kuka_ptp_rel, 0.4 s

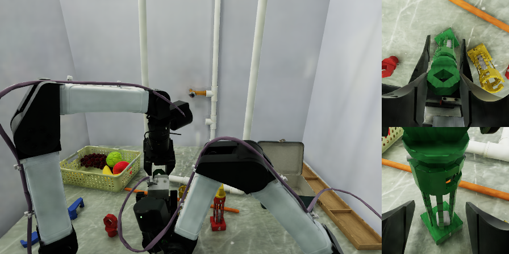R joints 80 132 60 61 74 11, 235 110 43, 99 11 -5, 11 -99 -1, 64. L joints -48 93 83 -71 -20 -57, 228 104 156, 35 12 -93, 20 -98 -5, 38. Camera -321 -11 520, 94 3 -35, 3 -100 0

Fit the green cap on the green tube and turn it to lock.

L: PTP_REL {A1 1.56, A2 -1.38, A3 0.20, A4 0.09, A5 2.40, A6 0.77}
L: GRIP(0.0)
